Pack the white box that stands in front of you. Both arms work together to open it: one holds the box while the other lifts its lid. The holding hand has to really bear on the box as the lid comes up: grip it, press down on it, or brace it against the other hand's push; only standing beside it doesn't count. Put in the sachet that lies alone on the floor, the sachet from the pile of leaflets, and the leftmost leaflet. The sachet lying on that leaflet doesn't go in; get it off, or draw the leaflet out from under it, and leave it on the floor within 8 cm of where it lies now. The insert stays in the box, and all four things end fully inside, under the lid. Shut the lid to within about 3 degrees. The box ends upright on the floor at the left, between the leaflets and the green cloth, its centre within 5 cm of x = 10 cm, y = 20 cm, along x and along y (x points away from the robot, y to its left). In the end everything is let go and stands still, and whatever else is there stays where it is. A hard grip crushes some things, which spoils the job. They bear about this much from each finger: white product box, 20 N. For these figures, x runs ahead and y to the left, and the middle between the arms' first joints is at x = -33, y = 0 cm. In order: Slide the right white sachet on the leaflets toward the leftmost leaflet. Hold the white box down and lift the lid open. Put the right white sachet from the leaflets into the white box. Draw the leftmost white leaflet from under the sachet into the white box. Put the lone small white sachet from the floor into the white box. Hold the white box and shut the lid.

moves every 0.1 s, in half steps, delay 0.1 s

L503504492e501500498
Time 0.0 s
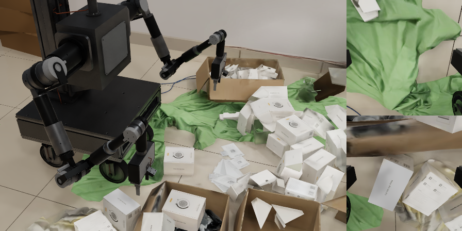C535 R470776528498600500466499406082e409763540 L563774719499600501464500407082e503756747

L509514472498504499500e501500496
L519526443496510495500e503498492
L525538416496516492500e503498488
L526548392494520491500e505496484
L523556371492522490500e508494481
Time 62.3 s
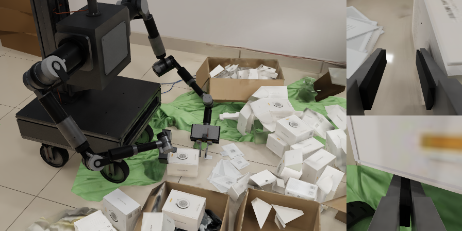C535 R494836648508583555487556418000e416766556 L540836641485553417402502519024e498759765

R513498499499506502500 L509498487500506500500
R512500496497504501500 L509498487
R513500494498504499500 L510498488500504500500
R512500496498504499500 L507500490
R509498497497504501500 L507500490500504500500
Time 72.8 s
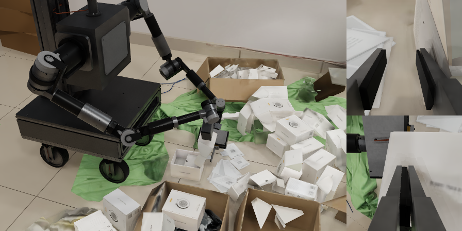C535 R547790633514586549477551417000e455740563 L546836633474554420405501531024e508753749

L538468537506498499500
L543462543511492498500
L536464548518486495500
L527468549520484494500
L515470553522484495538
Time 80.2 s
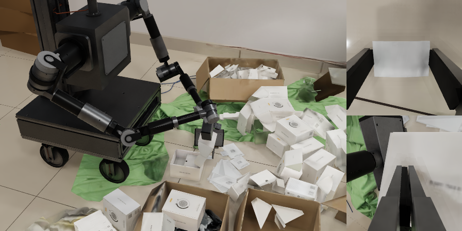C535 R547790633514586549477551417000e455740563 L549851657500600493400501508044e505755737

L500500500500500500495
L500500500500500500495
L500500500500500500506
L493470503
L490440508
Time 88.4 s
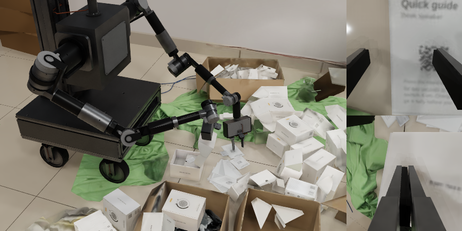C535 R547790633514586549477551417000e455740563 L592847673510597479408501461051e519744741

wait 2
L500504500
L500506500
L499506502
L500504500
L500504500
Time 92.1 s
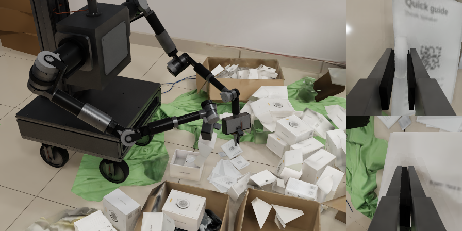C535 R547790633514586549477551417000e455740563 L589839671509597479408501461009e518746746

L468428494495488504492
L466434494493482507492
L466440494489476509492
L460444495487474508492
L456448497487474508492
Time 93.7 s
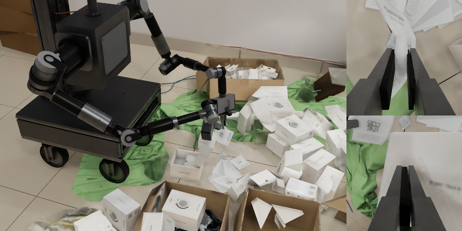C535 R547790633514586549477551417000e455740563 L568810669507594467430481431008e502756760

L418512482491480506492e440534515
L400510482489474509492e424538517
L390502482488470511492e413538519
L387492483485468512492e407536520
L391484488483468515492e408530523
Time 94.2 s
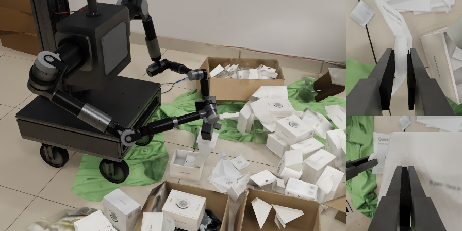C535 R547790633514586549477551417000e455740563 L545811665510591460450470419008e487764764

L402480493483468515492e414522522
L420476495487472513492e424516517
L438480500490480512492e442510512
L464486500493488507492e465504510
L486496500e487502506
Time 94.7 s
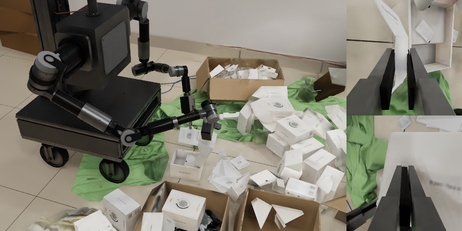C535 R547790633514586549477551417000e455740563 L524805663511587451476454414008e468769769

hold
hold
hold
hold
L499500483e511500495
L495498439497500501492e543496478
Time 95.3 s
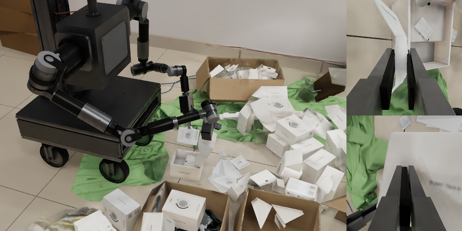C535 R547790633514586549477551417000e455740563 L523805663511586451477454414008e469769768

L486496395496500502492e581488460
L478498380e603480448
L479502390e605472447
L483508417503502495492e589470453
L493506452503502495492e557478468
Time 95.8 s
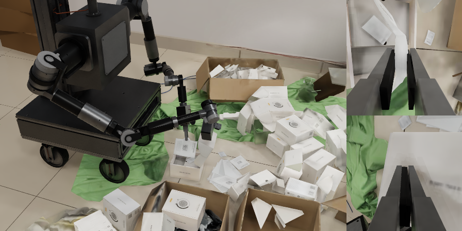C535 R547790633514586549477551417000e455740563 L517806634511586450478453415008e488765758

L498502482e522490488
hold
hold
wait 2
L504510498
L507522493
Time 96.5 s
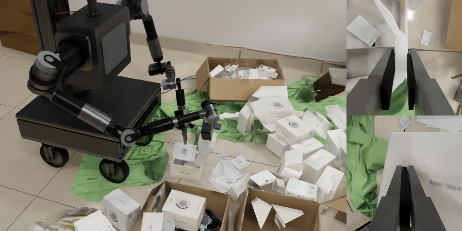C535 R547790633514586549477551417000e455740563 L517807632511586450476453415008e493763754

L506526492e456520480
L506526492e444524475
L502526489
L507524490
L507524493e472510481
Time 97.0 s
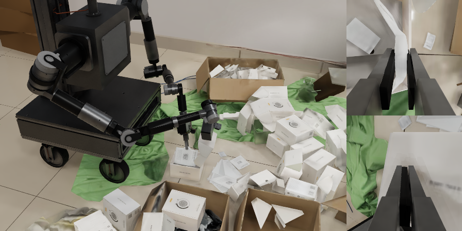C535 R547790633514586549477551417000e455740563 L519814629511586450477453415008e486766752

L505520503e465512491
L503518517
L505518522
L506518523
L505516522e479506510
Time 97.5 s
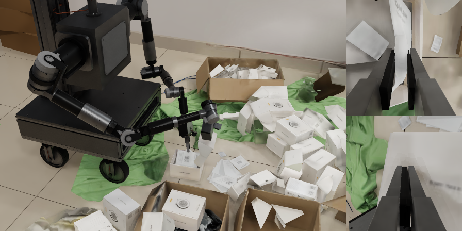C535 R547790633514586549477551417000e455740563 L521819632511586450477453415008e482767752

L504518519e476508508
L502524516
L505524515
L503524514
L503524514
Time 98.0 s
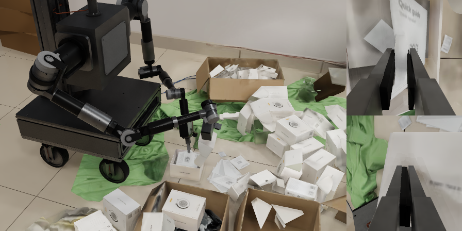C535 R547790633514586549477551417000e455740563 L522823636511586449477453415008e479768755

L502512508500500500526
L501502503500500500526
L500500500500500500509
hold
hold
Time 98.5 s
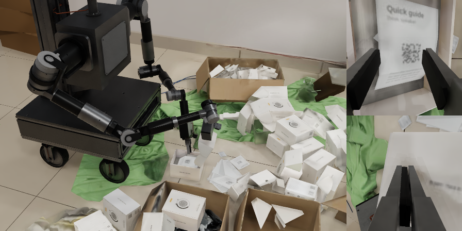C535 R547790633514586549477551417000e455740563 L522826637511586450477453415034e479768758

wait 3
L507482519
L515462539
L531454551
L541450561
L555448555488504507466
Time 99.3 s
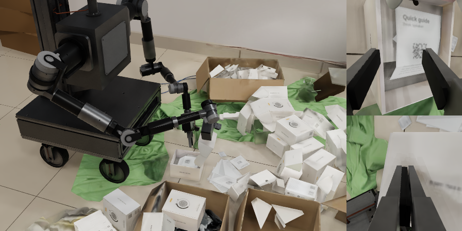C535 R547790633514586549477551417000e455740563 L527817648510586450477453415034e483765766

L564448545477508513466
L577448536475506512494
L580448524477506513500
L582448513476506515500
L583448502474506514500
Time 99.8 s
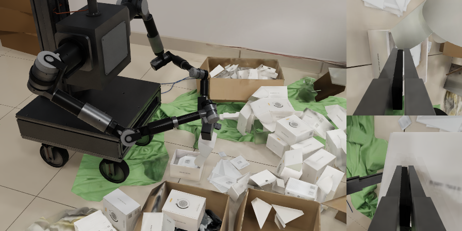C535 R547790633514586549477551417000e455740563 L544802655493571430479431431000e497756777

L582446492474506514500
L582444485474506514500
L580444476476506515500
L579446471476506515500
L546466480485504509500
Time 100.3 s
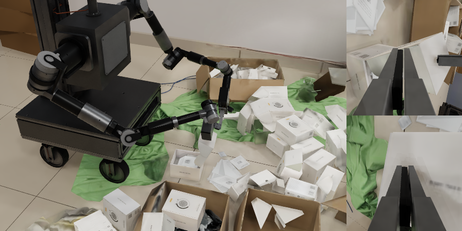C535 R547790633514586549477551417000e455740563 L565789651478551417486414451000e510749772

L515488495
hold
hold
hold
L483534475e497506491
L446610426497500501500e491514470
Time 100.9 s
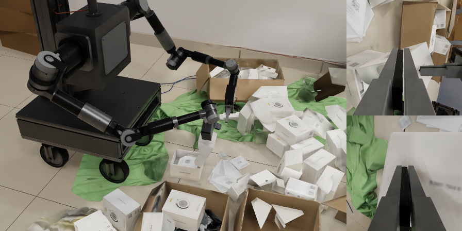C535 R547790633514586549477551417000e455740563 L567789648479549415487413453000e513748766

L411666406e486520455
L419640434503500502500e488516463
L463560476e493508486
L492510497
hold
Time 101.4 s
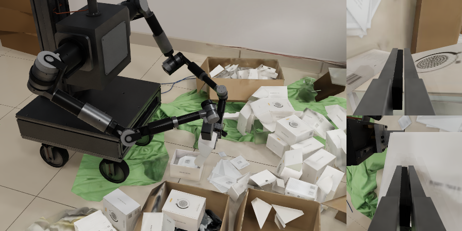C535 R547790633514586549477551417000e455740562 L552816634478549416488413453000e511751759

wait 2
R497482483
R493464467
R485456450498498499540
R477452437498494499540
R476452431494486498538
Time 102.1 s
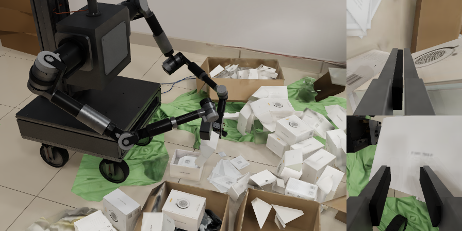C535 R542782623512587548479550416040e454739555 L552816634478549415488413453000e511751759

R476454431489480498522
R476452431489478495500
R476452431489478495500e503486471
R473452432489478498500e504486476
R473452436492476497500
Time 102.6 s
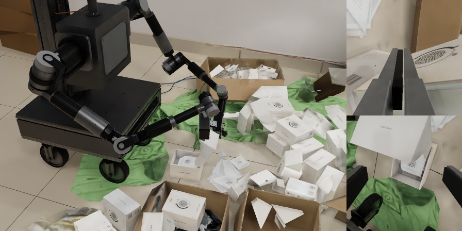C535 R534769604504591541499541409062e455736545 L552816634478549415488413453000e511751759

R486472462495488497500
R499492490
hold
hold
hold
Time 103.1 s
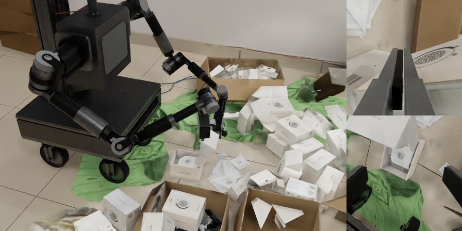C535 R533765599503592539505539408062e455734541 L552816634478549415488413453000e511751759

R500512500497496501500e501502503
R497542498492490497500e494510506
R492578494487480494500e483524508
R481614492482470495500e476532511
R472636488479464496500e470540513
R461650484477456495500e463544516
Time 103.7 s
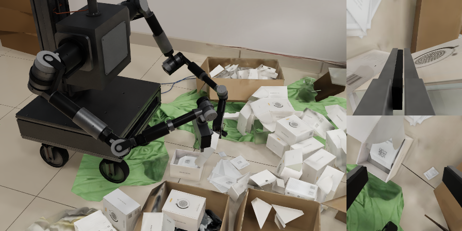C535 R530789597501596526528525407062e450740544 L552816634478549415488413453000e511751759

R452656482474450495500e458546516
R443652481473448497500e459544519
R440640482476446501500e459540519
R440622482479450503500e463534516
R447598486484456502500e465530513
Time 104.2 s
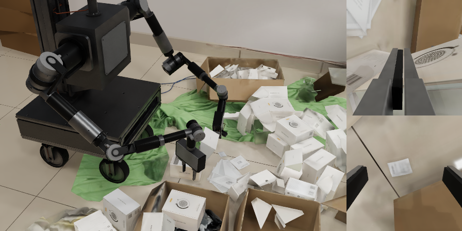C535 R516828591497600502571504430062e441750548 L552816634478549415488413453000e511751759

R459572490487466501500e472522510
R474542495492482502500e486512507
R490516501497494501500e496504502
hold
hold
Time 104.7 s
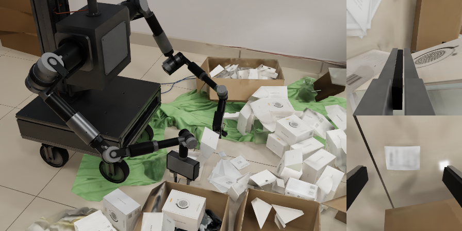C535 R511838590496600495582500442062e436754550 L552816634478549415488413453000e511751759

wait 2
R498522499e497504508
R496564499500498500500e490512522
R491572499e488514526
R490536501e493506514
R494506501
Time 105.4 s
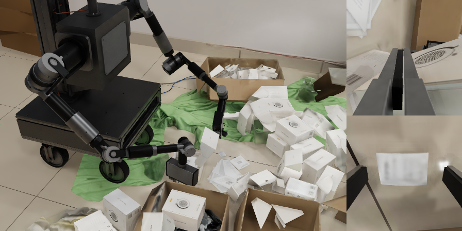C535 R509849589496600495582500443062e435756553 L552816634478549415488413453000e511751759

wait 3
R500502500
R501504498
R500504500
R500506500e493506517
R502506501e492508519
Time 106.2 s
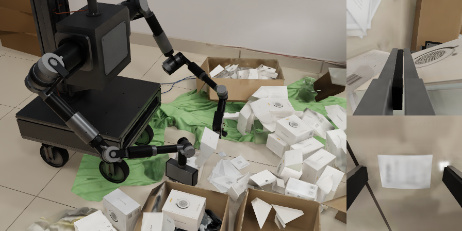C535 R510850589497600494582499443062e434756554 L552816634478549415488413453000e511751759

R499506504
R499504502
hold
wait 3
R500502500500500500495
R500502500500500500495
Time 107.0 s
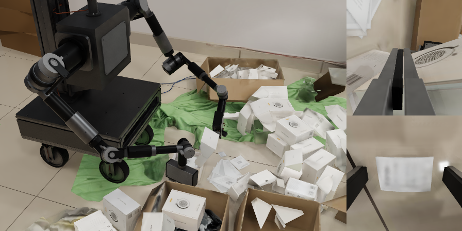C535 R509851590496600495582500443060e433757556 L552816634478549415488413453000e511751759

R500500500500500500492
R500500500500500500495
R500500500500500500492
R500500500500500500495
R500500500500500500492
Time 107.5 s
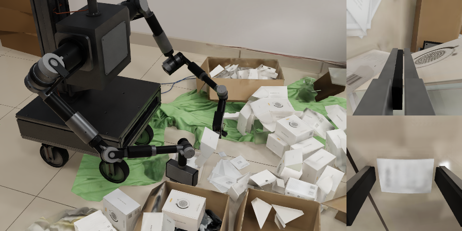C535 R510851590497600495582500443048e433757556 L552816634478549415488413453000e511751759

R500500500500500500495
R501500498500500500492
R502500501500500500495
R500500500500500500492
R500500500500500500495
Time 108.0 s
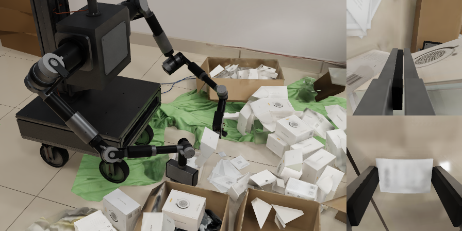C535 R510851590496600495582500443043e433757556 L552816634478549415488413453000e511751759

R500500500500500500495
R499472502500500500495
R496446502500500500506
R496426509
R495416516
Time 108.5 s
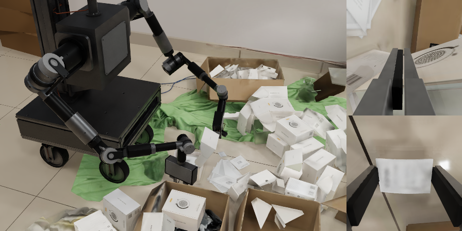C535 R508841591496600494582500443043e432757554 L552816634478549415488413453000e511751759

R500416529507508493500
R502418540514514486500
R506424549515514484500
R509432556515516484500
R516438563517516485500
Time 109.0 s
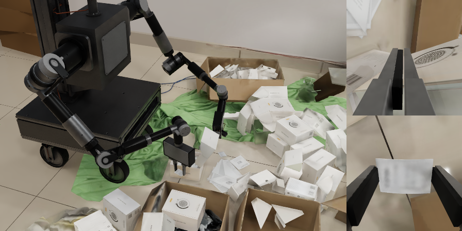C535 R509821600506600504576498435043e430758552 L552816634478549415488413453000e511751759

R521444569517516485500
R524448573515516484500
R525450574515514484500
R513472542508508491500
R502492511
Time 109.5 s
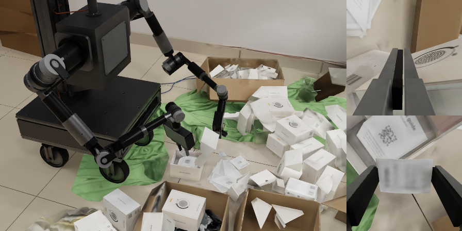C535 R515807618521596516565498424043e428760558 L552816634478549415488413453000e511751759

hold
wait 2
R503510507501500498500e501500496
R514534526506502494500e504496486
R524564544508506491500e509492479
R525582543509510489500e514490476
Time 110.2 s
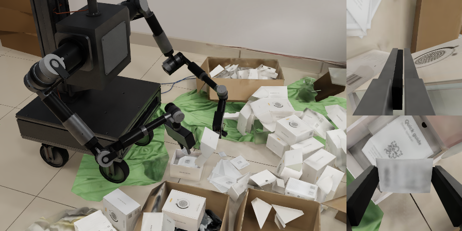C535 R518811624526595520563499422043e429760557 L552816634478549415488413453000e511751759

R518588534508510491500e513488473
R514576519507510493500e515488477
R508548506505506496500e508492484
R501520498e503498495
hold
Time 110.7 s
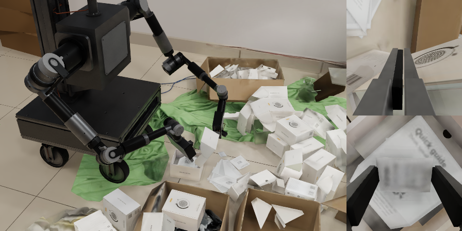C535 R522829630534591524556501417043e431758552 L552816634478549415488413453000e511751759

hold
hold
hold
R500500500500500500514 L497500501
R500500500500500500512 L494500501
Re478518526 L494500501
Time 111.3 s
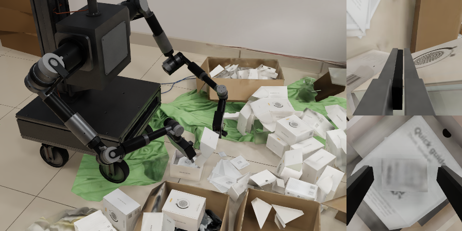C535 R522829630534591524557501417055e431758552 L552815634478549415487413453000e511751759

Re470522535 L494500501
R494490506 L496500502
R497476501 L497500501
R499472497 L497502501
R501472496e480514523 L497500501
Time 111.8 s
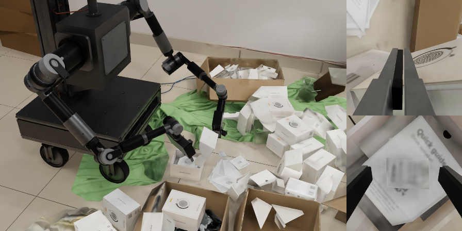C535 R521826631533591524557501418055e429760554 L552815634479548415487413453000e510751760

R501472496e478516526 L497500501
R498484496
R501484496500502500460
R501478496499504502460
R501474496501504503472
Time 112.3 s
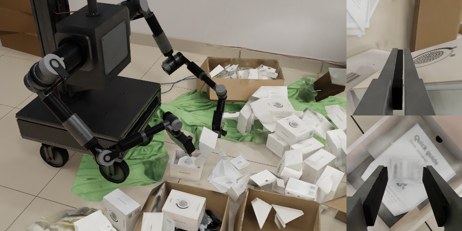C535 R520820631533592524556502417018e428760555 L552815634479548415487413453000e510752760

R501472496502502501482
R502472494502504501500
R502474494
R502484494
R503484495504506505500
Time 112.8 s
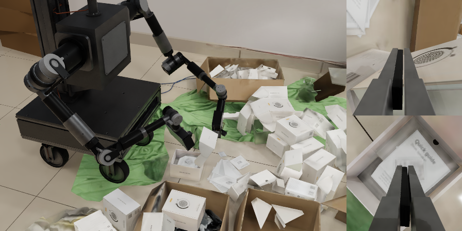C535 R520813631532591524554503416000e429759556 L552815634479548415487412453000e510752760

R503476495506512509500
R503472495507514507500
R502472497509512508500
R505472496508512510500
R508474496506514509500
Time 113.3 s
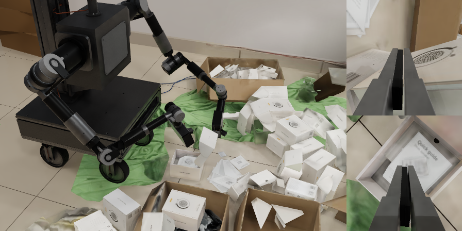C535 R520806631527592528543514411000e431759557 L552815634479548415487413453000e510752760

R507474497507514507500
R505474496509512508500
R506474494509512508500
R509474494507512507500
R508474496508512510500
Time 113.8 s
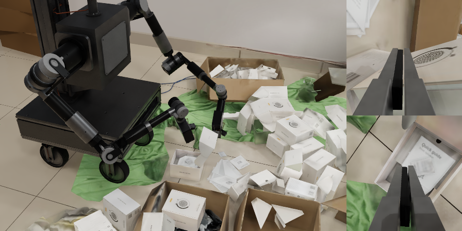C535 R521799632524592531532523408000e434757560 L552815634479548415487413453000e510752760

R508476496508514510500
R511476495507514507500
R512476493509512508500
R512476493508512510500
R512478493508512510500
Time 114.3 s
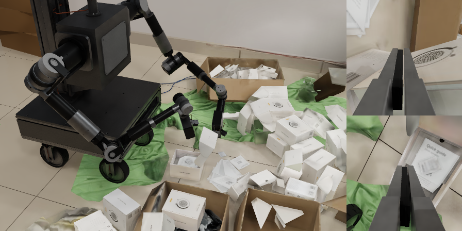C535 R523792633520592535519531407000e437755562 L552815634479548415487413453000e510752760

R513478494509512508500
R514480493509514508500
R516480494508514510500
R514482493508512510500
R509490494507506504500
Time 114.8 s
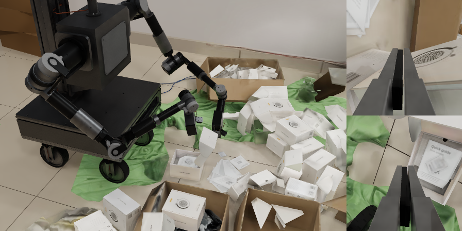C535 R527785633516590540504540408000e442752565 L552815634479548415487413453000e510752760

R507494493505506503500
R510490492506508506500
R512490493507508507500e509492501
R510492492506508506500e508492498
R510492492504508505500
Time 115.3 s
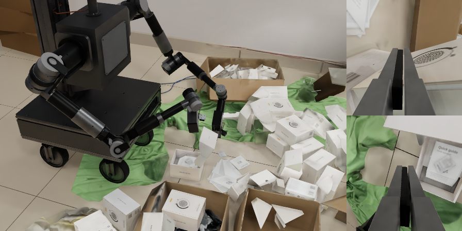C535 R529781634515589544497545411000e444750565 L552815634479548415487413453000e510752760

R510494492506508506500
R506498492504504505500
R504498493504504505500
R506498494504504505500
R506498492503504502500
